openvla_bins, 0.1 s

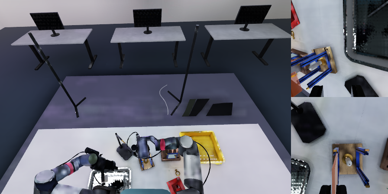R -37 415 1083, -7 44 90, 96 -22 19, 3. L -229 540 1050, 60 55 58, -80 40 45, 29. Camera 1337, -3 -69 -73

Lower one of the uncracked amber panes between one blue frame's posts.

129 128 128 128 128 128 0 128 128 128 128 128 128 166
